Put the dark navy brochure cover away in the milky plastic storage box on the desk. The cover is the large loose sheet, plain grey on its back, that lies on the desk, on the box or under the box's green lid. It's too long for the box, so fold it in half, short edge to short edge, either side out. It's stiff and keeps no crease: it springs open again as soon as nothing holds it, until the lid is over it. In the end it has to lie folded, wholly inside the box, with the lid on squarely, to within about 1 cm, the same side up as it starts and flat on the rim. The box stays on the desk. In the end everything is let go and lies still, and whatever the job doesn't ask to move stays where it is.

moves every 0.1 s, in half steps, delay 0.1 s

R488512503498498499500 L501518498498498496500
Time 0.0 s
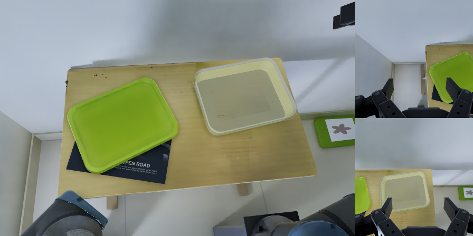C567 R583586332493586551599502510088 L402591312494588547599501511088

R476524505496496499500 L502536497496498492500
R444554511490492497487 L504580491492494484489
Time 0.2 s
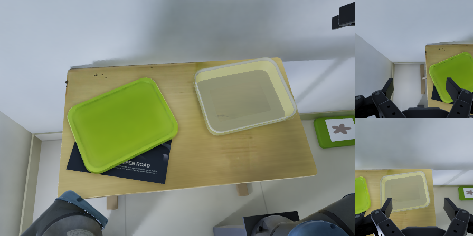C567 R581587332493586550599502511088 L402593312495588546599500511088

R424574515486490495487 L508612486490492477489
R400596520482486494477 L510642483487488470482
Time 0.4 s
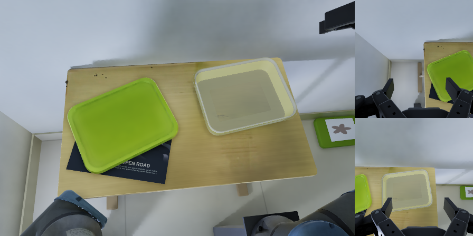C567 R576592333492588547599502513081 L403600311499590544599495513082

R399600522480486493489 L510646483486488469492
R395604524480486493479 L509650484484488468485
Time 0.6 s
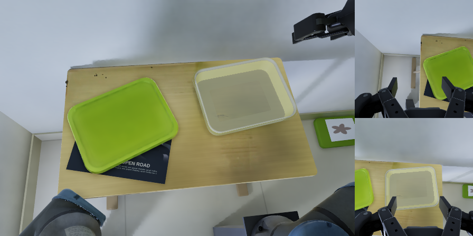C567 R568601335492591541598501517070 L404613309506591540598486517072

R394602521480486493489 L509650484484488468492
R394602521480486493479 L509650484486488469485
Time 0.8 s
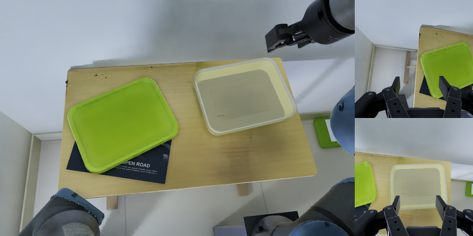C567 R558610337493593535598499522059 L405627308514592536595478521064

R394602521480484493489 L510650483486488469491
R394604521480484493479 L510648483486488469483
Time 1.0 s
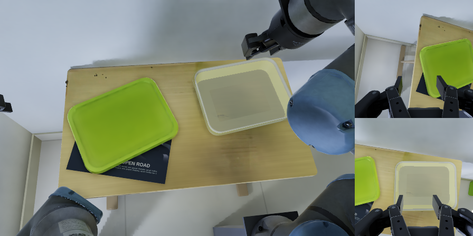C567 R548620339493595529596499526048 L406641306522592532592470526056

R394604521480484493489 L510648483484488468492
R394602521480486493479 L509644484486488469485
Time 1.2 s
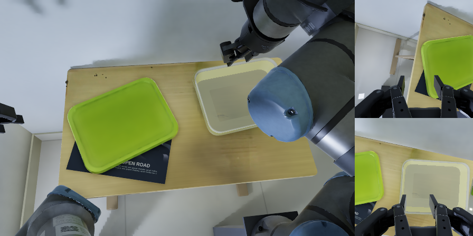C567 R539629341494597523595498531038 L407654305530591529587462531048

R393598522482486494489 L509638484487488470493
R394600521482486494479 L507602488491490478491
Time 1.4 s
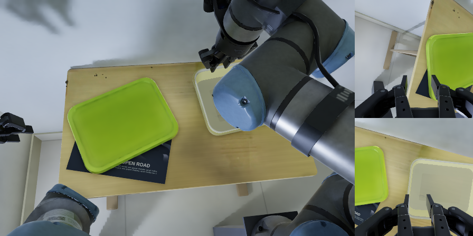C567 R529639342496599516593498536027 L408667303537589526582455536040

R394600521479484494489 L504570491494494485500
R407594518482486494481 L501530498496498495500
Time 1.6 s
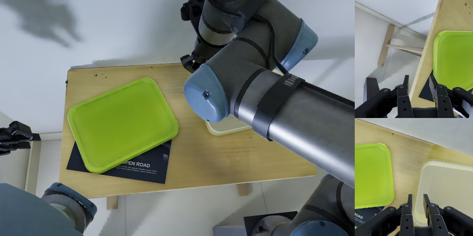C567 R520648344497599510592499540016 L408677302543587524577451540036

R420586517482486494491 L500512500
R444574511490492497490
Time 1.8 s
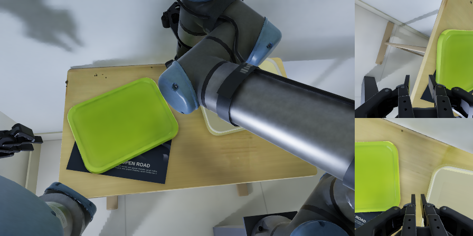C567 R512656346499600504590499544007 L408679302544587524576450541034

R460564510494494498500
R476580505
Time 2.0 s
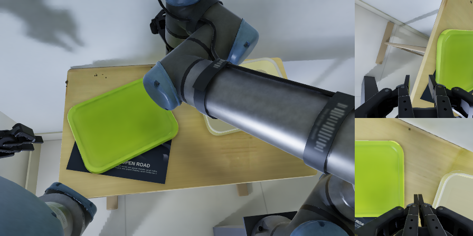C567 R507663347500600500588500547001 L409679302544587524576450541034

R485604504
R494594501
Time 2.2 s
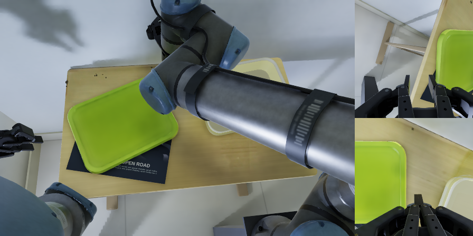C567 R505670347500600500588500547001 L408679302544587524576450541034

R497566500
R500530500
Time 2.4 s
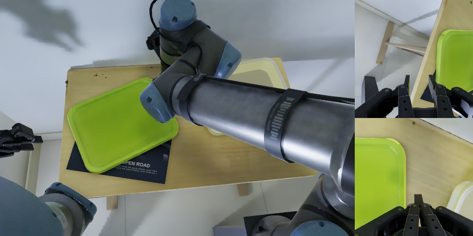C567 R504679347500600500588500547001 L408679302544587524576450541034

R500514500
hold
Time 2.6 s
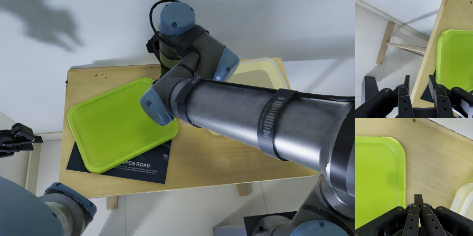C567 R504681347500600500588500547001 L408679302544587524576450541034

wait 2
R500514497
R498528493
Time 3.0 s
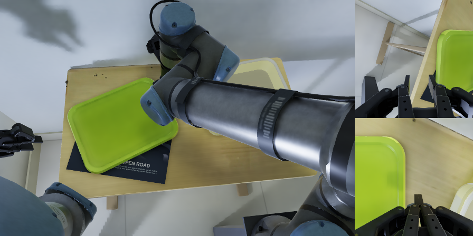C567 R504682347500600500588500547001 L408679302544587524576450541034

R495546486
R492554481500502500500
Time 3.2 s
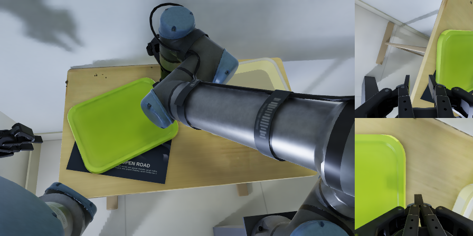C567 R504685347500600500588500547001 L408679302544587524576450541034

R474538475
R458518473
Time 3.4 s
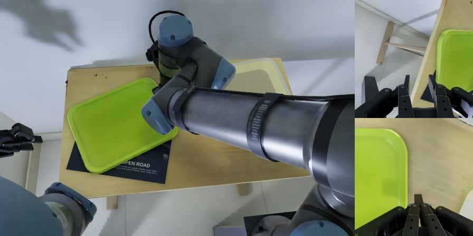C567 R503689345500600500588500547001 L408679302544587524576450541034

R444502471
R443500472
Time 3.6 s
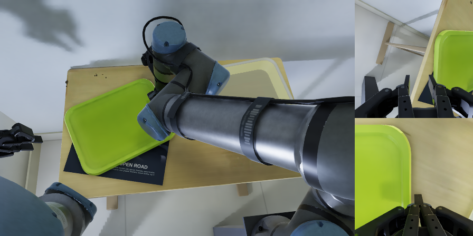C567 R500690343500600500589500546001 L408679302544587524576450541034

R442500471
R443500472
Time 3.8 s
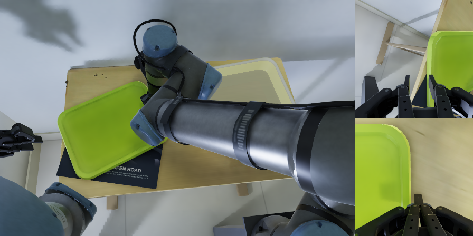C567 R494690340500600500589500546001 L408679302544587524576450541034

R451500476
R460500480
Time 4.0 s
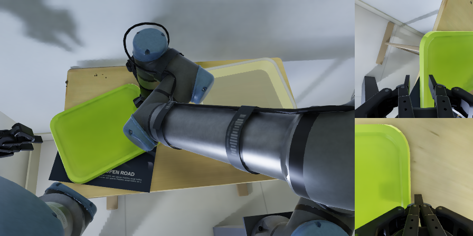C567 R489690337500600500589500546001 L408679302544587524576450541034

R482486491
R500474500
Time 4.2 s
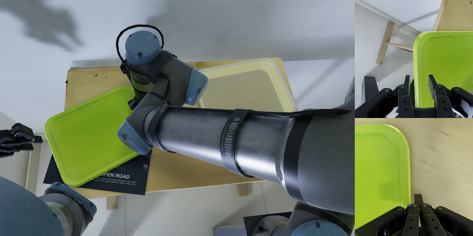C567 R486690335500600500589500546001 L408679302544587524576450541034

R516456502500502500500
R521448496
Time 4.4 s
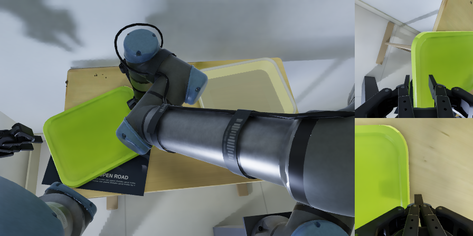C567 R486689335501600500589500546001 L408679302544587524576450541034

R529464464499522502514
R536484435499540502508
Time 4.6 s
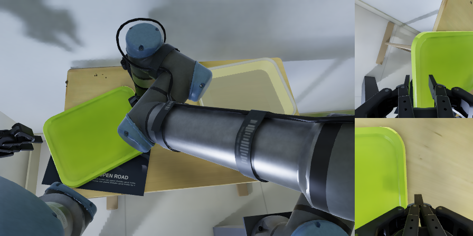C567 R488683334500600500589500545001 L408679302544587524576450541034

R543504400500558500516
R545506386500560500505
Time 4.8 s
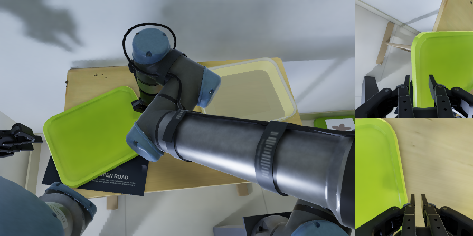C567 R492683328500600499595500531011 L408679302544587524576450541034

R546510385500560500516
R546508392502558501509
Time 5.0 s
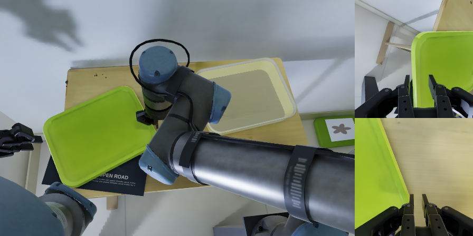C567 R495683320501600500599499517016 L408679302544587524576450541034

R532506421502542501510
R521502448502528501500
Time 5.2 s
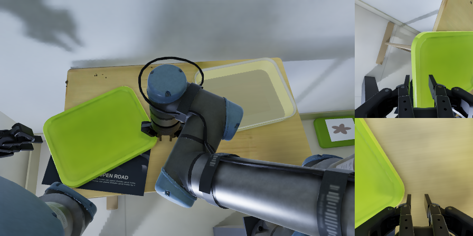C567 R500685307500600500600500495025 L408679302544587524576450541034

R506500479500510500500
R503500490
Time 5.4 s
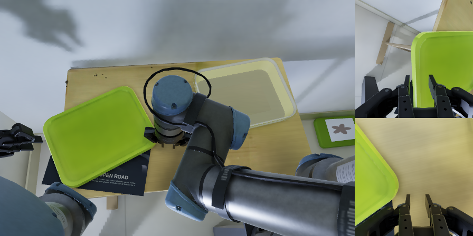C567 R502685304500600500599500488028 L408679302544587524576450541034

hold
hold
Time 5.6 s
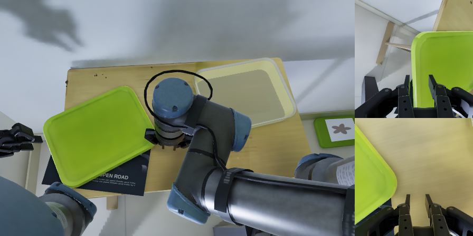C567 R502685303500600500599500487028 L408679302544587524576450541034

hold
L500504500503500492500
L500508503508500486500
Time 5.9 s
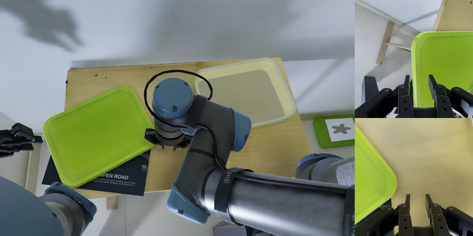C567 R502685303500600500599500487028 L408679302544587524576450541034

L501516508517498470500
L500522513524496458500
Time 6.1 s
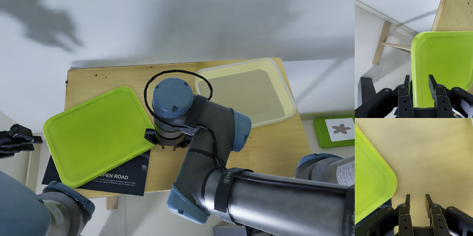C567 R502685303500600500599500487028 L408680302547584525574446540034

L500530513530496443500
L498530516534496438500
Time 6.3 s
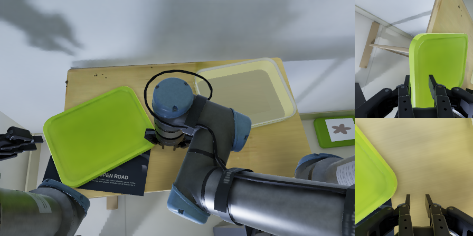C567 R502685303500600500599500487028 L408682303560573533564432535034

L499528514533496442500
L500524513530496447500
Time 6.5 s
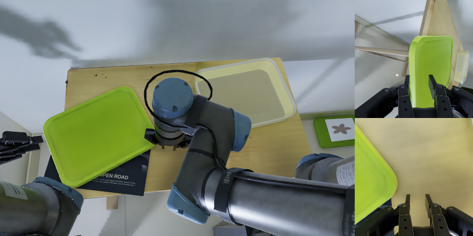C567 R502685303500600500599500487028 L408685305572556541549417527034

L506520512519498464500
L510518513511500478500
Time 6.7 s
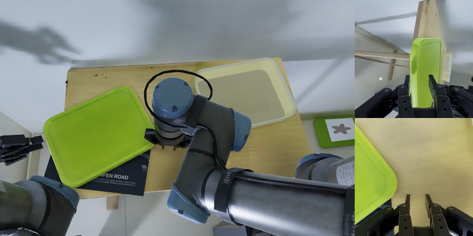C567 R502685303500600500599500487028 L408687306579540546535408520034

L519514514504500495500
L522514514
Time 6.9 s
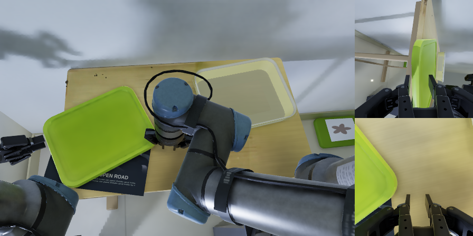C567 R502685303500600500599500487028 L409688307581535547530406518034

L518508509
L508504503
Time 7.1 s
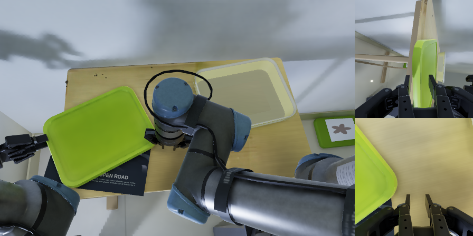C567 R502685303500600500599500487028 L411690308581535547530406517034

L503500500500500497466
L503500500500500497466
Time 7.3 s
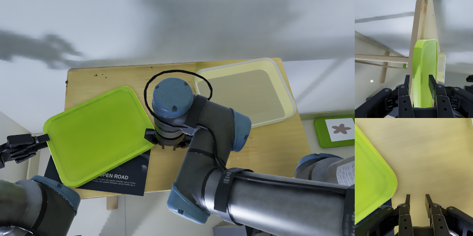C567 R502685303500600500599500487028 L411690308581534547530406517033

L502500501500500500468
L500500500500500500483
